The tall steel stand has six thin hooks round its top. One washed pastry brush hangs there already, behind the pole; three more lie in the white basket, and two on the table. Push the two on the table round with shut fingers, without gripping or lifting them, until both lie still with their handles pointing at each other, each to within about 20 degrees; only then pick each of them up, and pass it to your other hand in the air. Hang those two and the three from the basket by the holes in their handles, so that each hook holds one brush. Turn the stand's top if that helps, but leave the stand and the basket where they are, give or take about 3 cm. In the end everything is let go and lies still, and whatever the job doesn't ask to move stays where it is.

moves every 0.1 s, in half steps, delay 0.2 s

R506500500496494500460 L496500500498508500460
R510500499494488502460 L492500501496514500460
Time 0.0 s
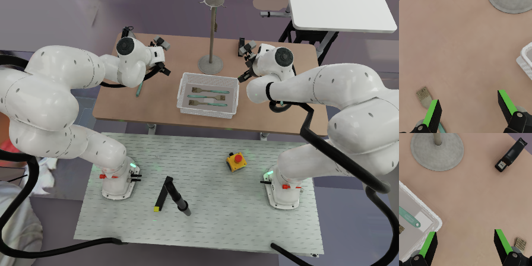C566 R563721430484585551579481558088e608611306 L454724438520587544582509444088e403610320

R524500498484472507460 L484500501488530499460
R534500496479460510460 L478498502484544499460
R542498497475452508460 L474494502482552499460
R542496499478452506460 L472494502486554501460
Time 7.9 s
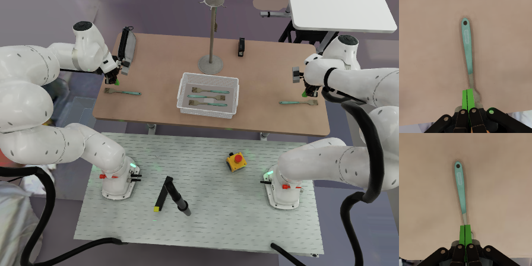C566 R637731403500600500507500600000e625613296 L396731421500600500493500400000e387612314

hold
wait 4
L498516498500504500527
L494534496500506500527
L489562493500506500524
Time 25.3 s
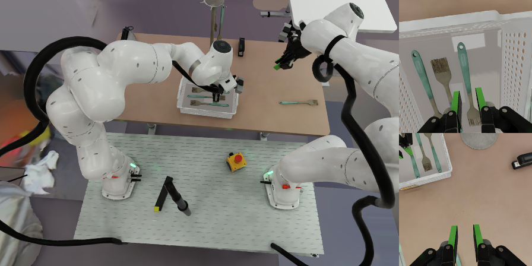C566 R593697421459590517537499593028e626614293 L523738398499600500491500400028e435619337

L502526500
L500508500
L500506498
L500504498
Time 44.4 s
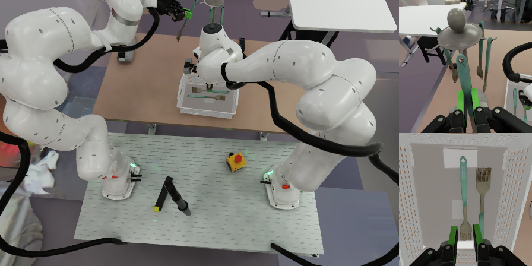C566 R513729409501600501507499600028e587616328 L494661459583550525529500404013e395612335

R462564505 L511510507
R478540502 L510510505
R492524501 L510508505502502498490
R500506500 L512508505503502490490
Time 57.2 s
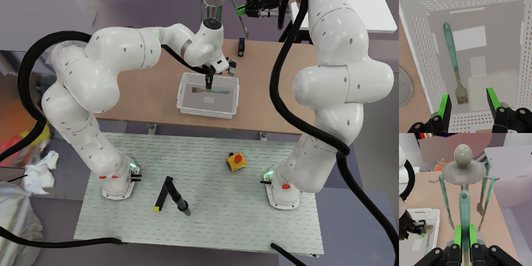C566 R544661462414550512514501599013e595616335 L516725413500600500491500400069e429618343

R490508503 L548576493
R488510503500502504490 L544588501
R486508503503502508490 L533582508
R486508503503500518490 L511546509
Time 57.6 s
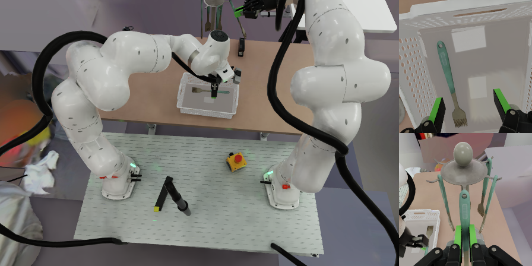C566 R542662462414549512514501599013e594617336 L524740411500600499491499400078e435622347

R484506501504500528490 L504522504
R488508501504500526490 L500504500
R488508501504500522490 L498504500
R488502501503500514490 L498504500
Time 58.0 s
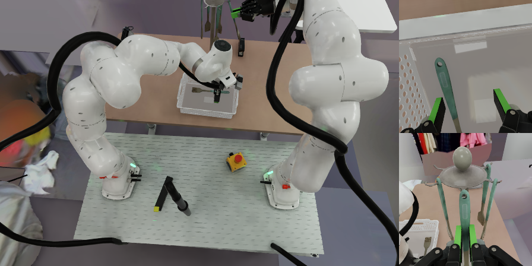C566 R539664463407534513515501599013e593617337 L526746412500600499491499400078e440625350

R494504500501500510490
hold
hold
hold
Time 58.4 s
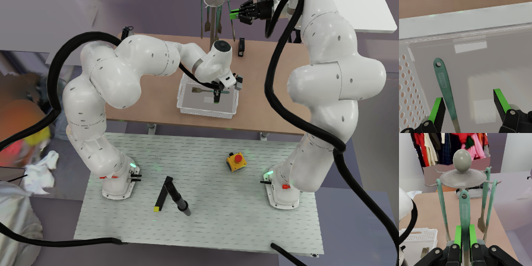C566 R537664463405527514514501599013e592618338 L526747412500600499491499400078e440625350

hold
hold
hold
L500496500500500500460
L500494500500500500460
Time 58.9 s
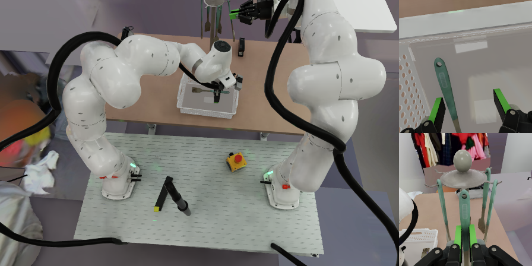C566 R537664463405527514514501599013e592618338 L526747412500600499491499400078e440625350

L500492500500500500460
L500492500500500500460
L500496500500500500460
L498498498500500502460
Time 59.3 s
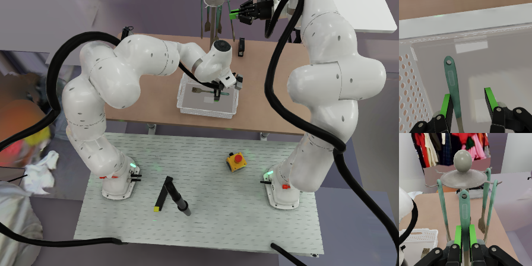C566 R537664463405527514514501599013e592618338 L526746412500600500491500400044e439625350

L498500498500500502467
L500500498500500500477
L500500500500500500487
L500500500500500500488
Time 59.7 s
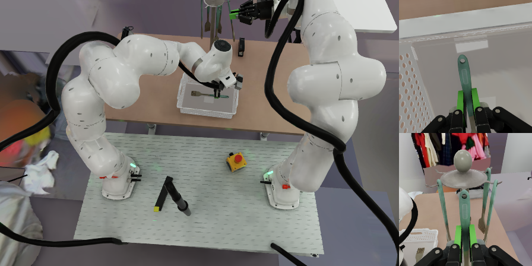C566 R537664463405527514514501599013e592618338 L526746412500600500491500400013e439625350

L500500500500500500488
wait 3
R502500500500500498515 L500478498
R502498500500500498515 L500456496
R520494499499500484515 L499410492
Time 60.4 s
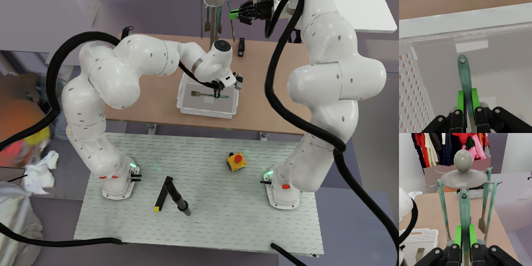C566 R537664463405528513514501599013e593618338 L526745412500600500491500400013e438624349

R538492497496500470507 L499382490
R556482492495500460500 L493370492498498498490
R563484489493500460500 L490376497498494494490
R583496488496500472500 L477400510499482480490
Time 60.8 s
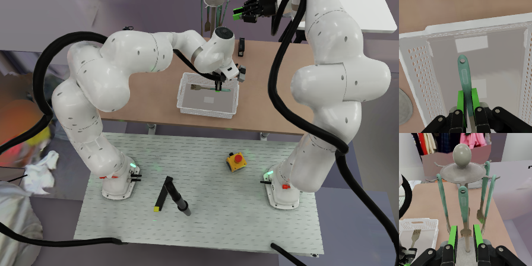C566 R544662462411544513514500599028e596617336 L526722410501600501492501400013e432619343

R597498487497500484500 L465412519500472470490
R585502486 L450426526503466462490
R557498490 L452430526505464460490
R516504499 L456430523509462459490
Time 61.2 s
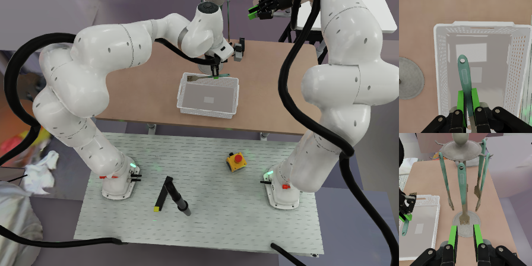C566 R563661460418556512515501599028e601615334 L519702415520598503511501401013e419613334

R502504502 L454428525511462461490
R498502502 L454426525513464463490
L456428527515464463490
L458428533519462464490
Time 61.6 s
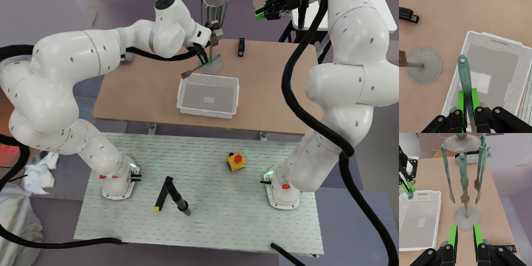C566 R565662459418557512515501599028e602615334 L510686421545587519538501408013e404611320

L460430535522462466490
L463430541524462468490
L463430547526462470490
L471438548526466474490
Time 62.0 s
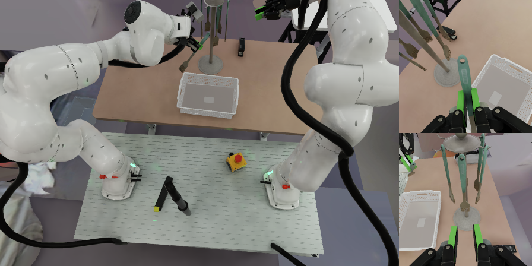C566 R565662459418557512515501599028e602615334 L502670429556569545563500422013e396611310

L477446548524470478490
L499472544515480487490
L515494541508490495490
L527506536
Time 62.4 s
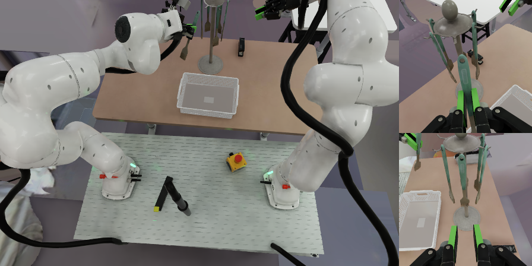C566 R565662460418557512515501599028e602615334 L497659439554551567578500437013e398612307

L522504532
L515506519
L513502513
L506500506
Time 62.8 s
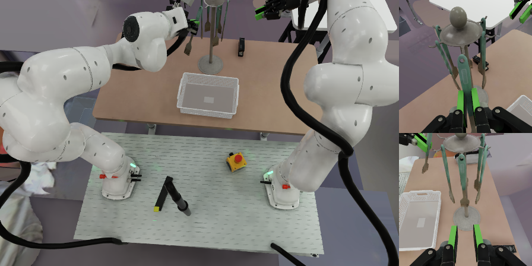C566 R565662460418557512515501599028e602615334 L501660445554550568578500438013e403611312

L502498504
hold
hold
L504500502
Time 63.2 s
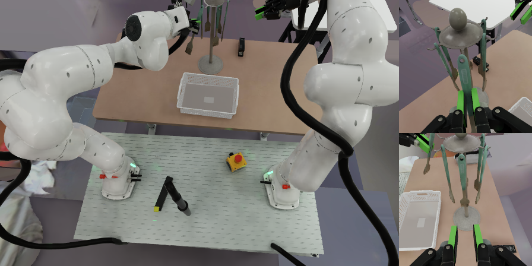C566 R565662460418557512515501599028e602615334 L501660445554550568578500438013e404610314

L504502504
L509506507
L509508511
L511508511
L509508511
L509508509
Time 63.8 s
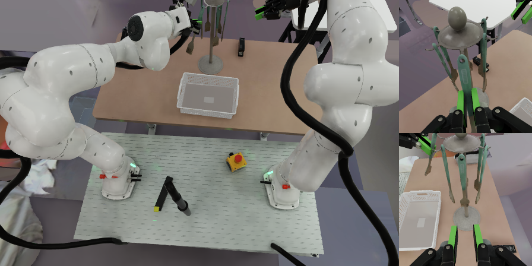C566 R565662460418557512515501599028e602615334 L503662447553550568578500438013e406610315

L509508511
L511506511506500496490
L511506511509500491490
L511510511515500489490
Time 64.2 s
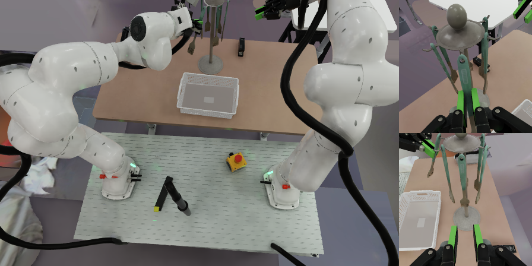C566 R565662460418557512515501599028e602615334 L504663449554549569579500438013e407610319

L509508511517500487490
L507506510517500487490
L507506510513502489490
L505502508510502493490
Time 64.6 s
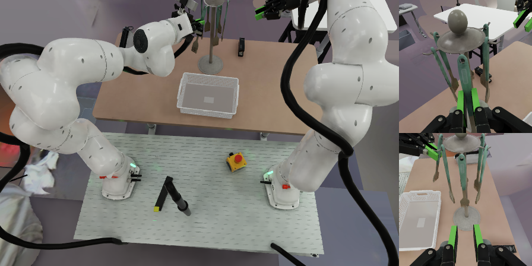C566 R565662460418557512515501599028e602615334 L506665451557536574579500438013e407611326

L504500504506500496490
hold
hold
hold
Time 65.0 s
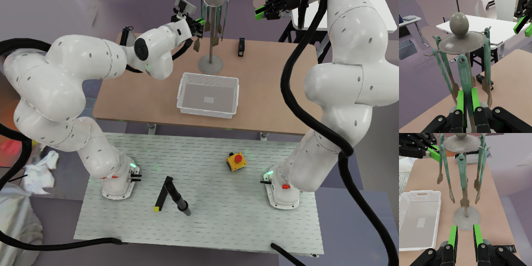C566 R565662460418557512515501599028e602615334 L507665452559530575579500438013e409611330

hold
hold
L500500498498500502515
L498500496498500502515
L482492475483502513515
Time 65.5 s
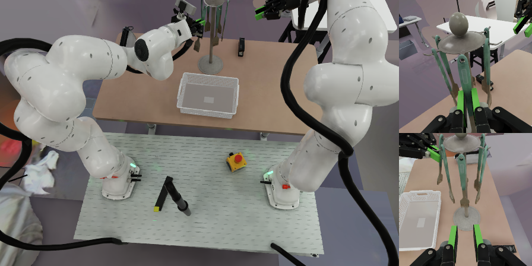C566 R565662460418557512515501599028e602615334 L507665452559531575579500438013e408611328

L467486466473500520506
L473480458475502520500
L452490453479500518500
L426504447477498518500
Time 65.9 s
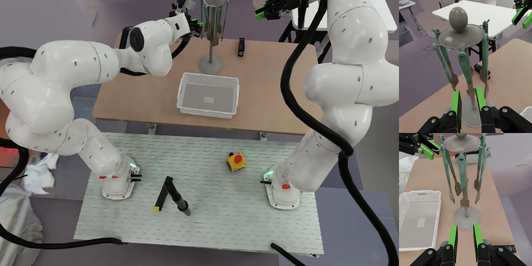C566 R565662460418557512515501599028e602615334 L503661446556546569578500437028e403611317

L418492444487500511500
L432496451
L469512482
L490508497
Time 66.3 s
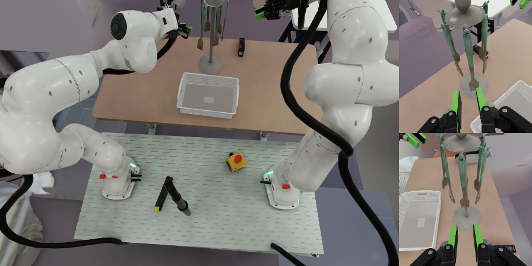C566 R565662460418557512515501599028e602615334 L489661436551557565578500438028e398613300

L504498500
hold
hold
hold
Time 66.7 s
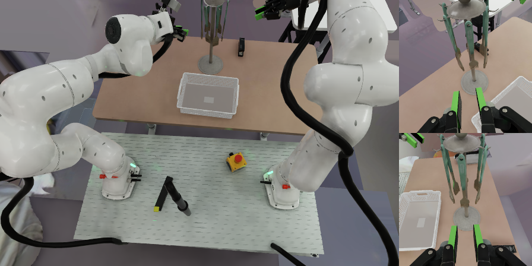C566 R565662460418557512515501599028e602615334 L487662435551556565578500438028e395614299

hold
hold
hold
hold
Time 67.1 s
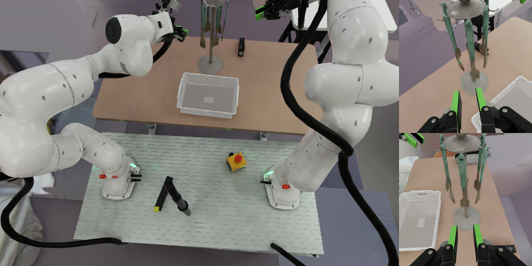C566 R565662460418557512515501599028e602615334 L487662435551557565578500438028e395613299

hold
hold
hold
hold
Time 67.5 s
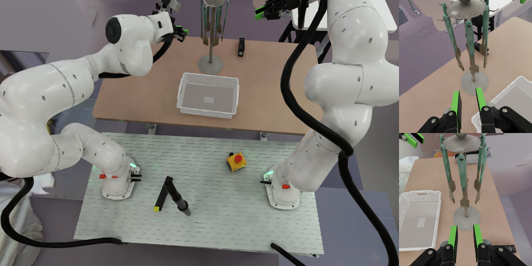C566 R565662460418557512515501599028e602615334 L487662435551557565578500438028e395613299

hold
hold
hold
hold
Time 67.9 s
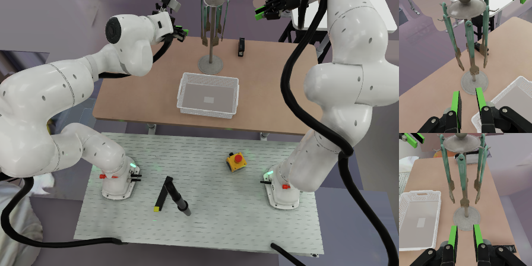C566 R565662460418557512515501599028e602615334 L487662435551557565578500438028e395613299

done
